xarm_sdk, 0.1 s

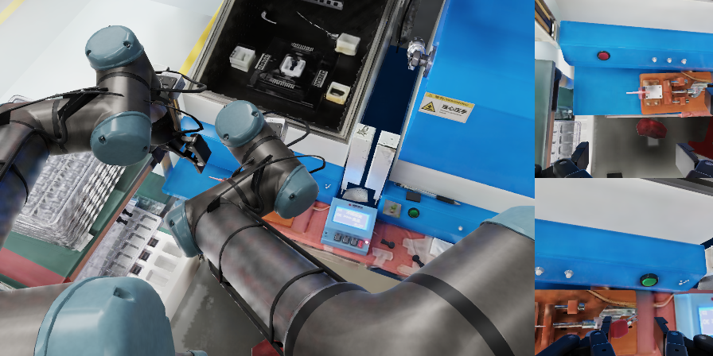R 519 101 76, 26 -20 -94, 4 -97 22, 47. L 448 297 171, 9 -14 -99, 0 -99 14, 88. Camera 15 -50 937, 51 20 -84, 36 -93 0
right.set_servo_cartesian([519.3, 100.9, 75.6, 166.8, -14.1, 5.8])
right.set_gripper_position(460)
left.set_servo_cartesian([448.4, 296.9, 170.7, 171.9, -5.1, 0.6])
left.set_gripper_position(850)

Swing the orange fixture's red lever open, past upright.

right.set_servo_cartesian([523.1, 56.2, 80.9, 173.8, -14.4, 4.6])
right.set_gripper_position(461)
left.set_servo_cartesian([448.4, 296.8, 170.7, 171.8, -5.1, 0.6])
